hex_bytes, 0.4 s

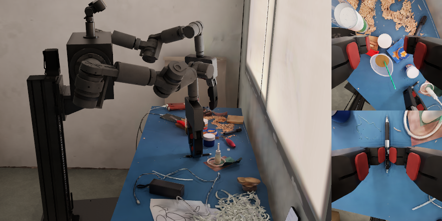R 149 875 1751, 7 100 4, 18 3 -98, 10. L 216 728 2095, 11 99 11, 76 -2 -65, 106. Camera 884, 0 34 94, 100 0 0

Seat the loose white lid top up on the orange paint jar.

7F28108077F980A83BED880080080080080080000E
